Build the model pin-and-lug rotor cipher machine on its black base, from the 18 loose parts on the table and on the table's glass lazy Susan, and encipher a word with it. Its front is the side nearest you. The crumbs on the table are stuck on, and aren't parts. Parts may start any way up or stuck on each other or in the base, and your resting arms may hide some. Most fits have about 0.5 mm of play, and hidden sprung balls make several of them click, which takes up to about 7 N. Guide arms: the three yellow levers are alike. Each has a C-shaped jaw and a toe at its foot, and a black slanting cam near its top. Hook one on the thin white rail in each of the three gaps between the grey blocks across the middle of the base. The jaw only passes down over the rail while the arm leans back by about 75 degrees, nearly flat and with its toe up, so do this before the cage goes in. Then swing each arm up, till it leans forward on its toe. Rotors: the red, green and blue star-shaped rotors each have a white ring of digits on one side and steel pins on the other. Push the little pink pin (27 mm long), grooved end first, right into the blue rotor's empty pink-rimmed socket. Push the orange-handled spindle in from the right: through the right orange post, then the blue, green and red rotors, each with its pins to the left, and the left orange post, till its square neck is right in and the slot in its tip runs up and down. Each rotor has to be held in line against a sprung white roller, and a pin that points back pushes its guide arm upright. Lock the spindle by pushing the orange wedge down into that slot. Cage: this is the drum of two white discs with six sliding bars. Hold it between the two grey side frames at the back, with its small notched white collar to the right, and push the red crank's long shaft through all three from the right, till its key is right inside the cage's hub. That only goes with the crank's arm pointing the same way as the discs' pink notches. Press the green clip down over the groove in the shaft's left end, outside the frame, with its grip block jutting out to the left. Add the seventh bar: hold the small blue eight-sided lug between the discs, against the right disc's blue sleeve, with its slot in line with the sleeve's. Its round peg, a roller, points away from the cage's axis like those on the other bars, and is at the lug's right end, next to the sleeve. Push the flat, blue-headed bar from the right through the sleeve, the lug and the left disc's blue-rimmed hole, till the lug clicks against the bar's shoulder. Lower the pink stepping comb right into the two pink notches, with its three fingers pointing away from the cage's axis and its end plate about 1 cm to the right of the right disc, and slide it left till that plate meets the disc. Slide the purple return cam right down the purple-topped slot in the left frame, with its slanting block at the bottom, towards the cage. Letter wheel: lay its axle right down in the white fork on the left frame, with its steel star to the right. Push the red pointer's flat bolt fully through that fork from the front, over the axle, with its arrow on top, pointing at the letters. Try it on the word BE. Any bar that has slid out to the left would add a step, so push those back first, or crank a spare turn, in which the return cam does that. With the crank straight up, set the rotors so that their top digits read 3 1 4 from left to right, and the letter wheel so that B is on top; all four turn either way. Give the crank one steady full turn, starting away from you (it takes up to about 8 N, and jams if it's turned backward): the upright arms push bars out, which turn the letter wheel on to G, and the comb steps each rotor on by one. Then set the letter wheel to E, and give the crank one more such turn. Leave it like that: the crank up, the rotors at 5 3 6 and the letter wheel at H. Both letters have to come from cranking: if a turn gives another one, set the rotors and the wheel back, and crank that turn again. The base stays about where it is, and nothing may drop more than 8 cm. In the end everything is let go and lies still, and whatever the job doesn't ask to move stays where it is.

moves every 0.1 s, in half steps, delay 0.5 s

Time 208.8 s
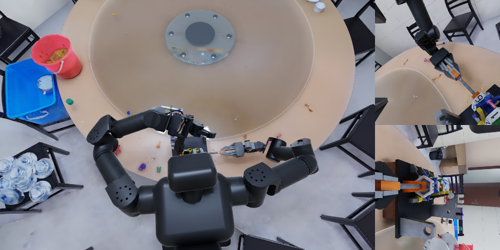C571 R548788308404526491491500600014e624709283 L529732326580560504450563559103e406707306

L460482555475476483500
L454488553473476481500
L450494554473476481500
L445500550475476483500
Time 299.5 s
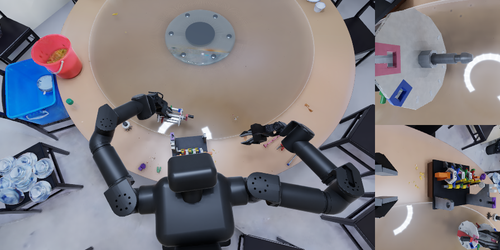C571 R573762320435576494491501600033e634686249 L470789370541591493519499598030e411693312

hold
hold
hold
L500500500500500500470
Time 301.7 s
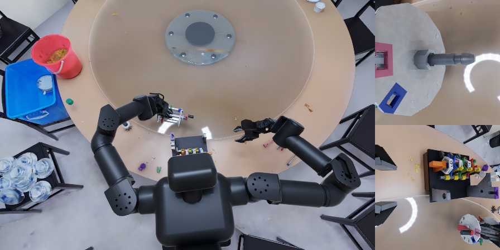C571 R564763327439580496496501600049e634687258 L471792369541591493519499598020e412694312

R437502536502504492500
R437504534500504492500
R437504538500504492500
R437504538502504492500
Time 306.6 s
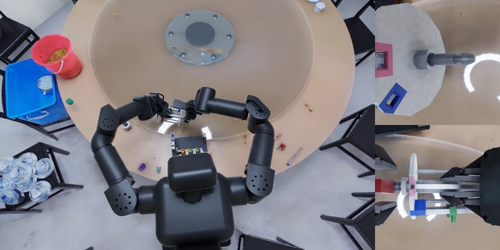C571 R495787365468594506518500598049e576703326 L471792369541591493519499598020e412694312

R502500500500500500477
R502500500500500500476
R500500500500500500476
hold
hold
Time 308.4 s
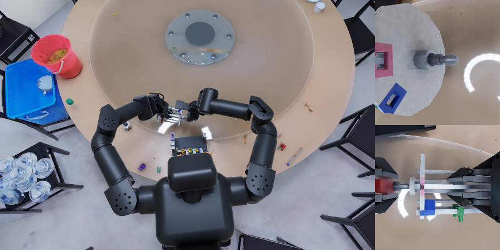C571 R499787364468594507518499598024e580703324 L471792369541591493519499598020e412694312

R534502495
R526502497
R516500498
R514500498
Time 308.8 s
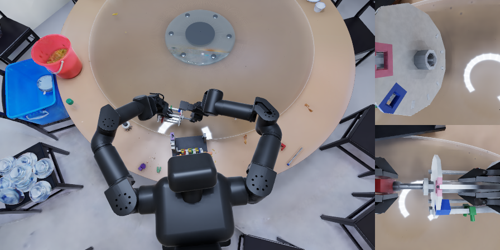C571 R505788363468594507518499598024e585702323 L471792369541591493519499598020e412694312

R514500500
R514502500
R512500500
R512500500
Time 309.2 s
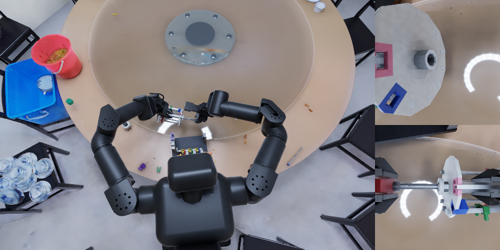C571 R511788362468594507518499598024e591702320 L471792369541591493519499598020e412694312

R512500500
R512500500
R508500500
R504500500
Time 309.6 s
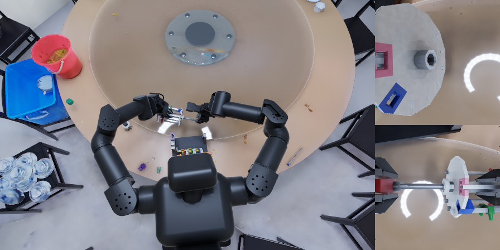C571 R514788361468594507518499598024e593701319 L471792369541591493519499598020e412694312

hold
hold
hold
R502500502500500500520
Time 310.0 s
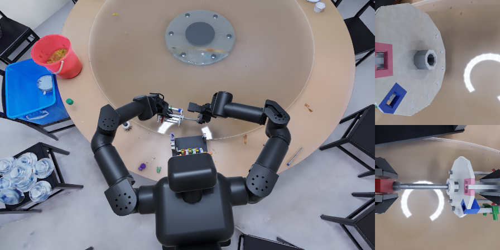C571 R516789361468594506518499598024e595701319 L471792369541591493519499598020e412694312

R502500502500500500520
R500500502500500500517
R500500500500500500505
hold
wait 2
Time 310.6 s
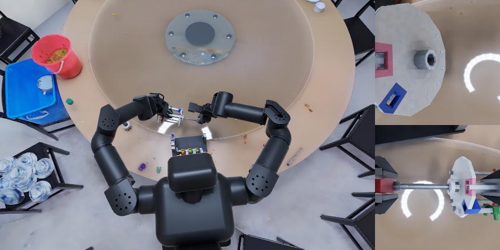C571 R516789361468594506518499598032e595701318 L471792369541591493519499598020e412694312

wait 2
R484502502
R468504505
R458504505
R462504505
R468502505
R476502505
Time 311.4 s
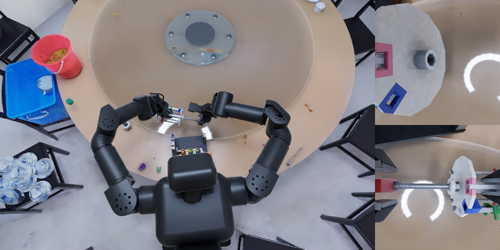C571 R516789361468594507518499598042e594701319 L471792369541591493519499598020e412694312

R486502502
R488502500
R488502502
R486502502
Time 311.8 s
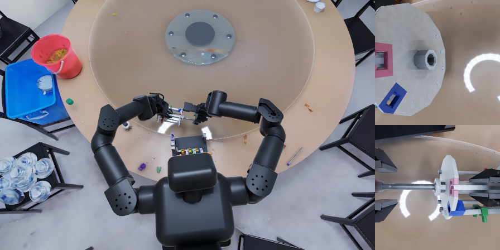C571 R508789362468594507518499598042e589702321 L471792369541591493519499598020e412694312

R490502500
R490502500
R490500502
R490500502
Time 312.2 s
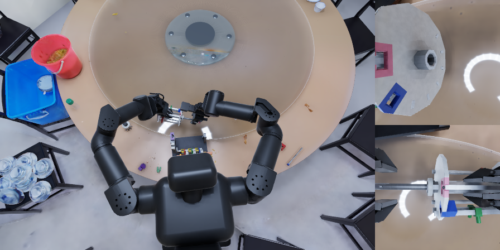C571 R505790363468594507518499598042e585703322 L471792369541591493519499598020e412694312

R494500500
hold
hold
hold
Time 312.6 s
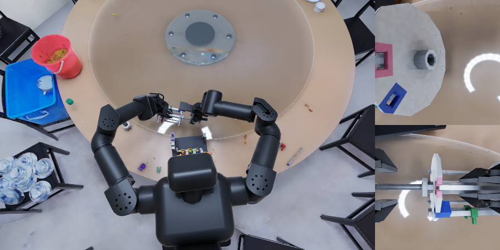C571 R503790363468594507518499598042e584704323 L471792369541591493519499598020e412694312

hold
R496506500500502500487
R496512502502502500487
R496512500500500500491
R498510500
R498510500
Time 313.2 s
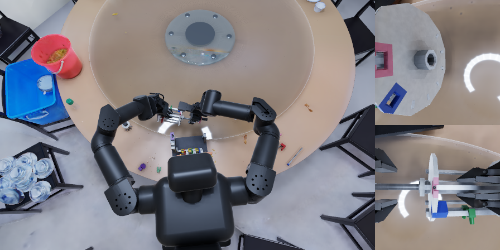C571 R502790363468594507518499598042e583704323 L471792369541591493519499598020e412694312

R498512500
R496512500
R498508500
R500504498
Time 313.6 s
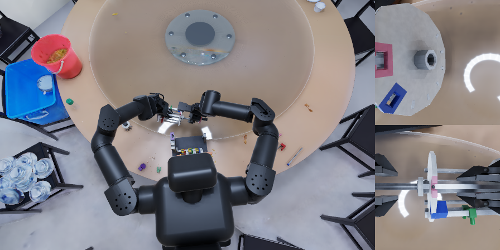C571 R501792363468594507519499598030e582705323 L471792369541591493519499598020e412694312

hold
hold
hold
R500502500502500500469
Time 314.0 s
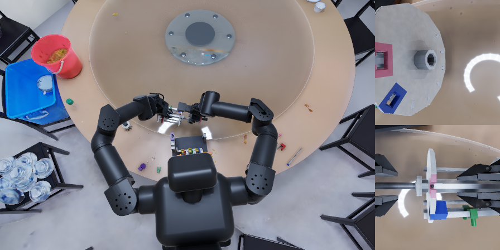C571 R501793364468594507519499598030e581706323 L471792369541591493519499598020e412694312

R500502500502500500469
R502500500500500500482
R502500498500500500489
R500500498500500500489
R498500498500500500489
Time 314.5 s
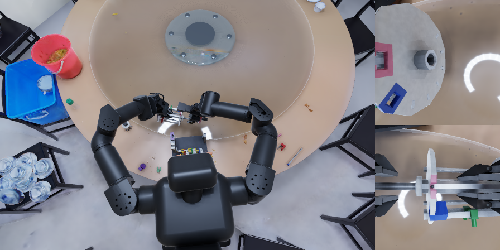C571 R501794364468594507519499598024e581706323 L471792369541591493519499598020e412694312

hold
hold
hold
hold
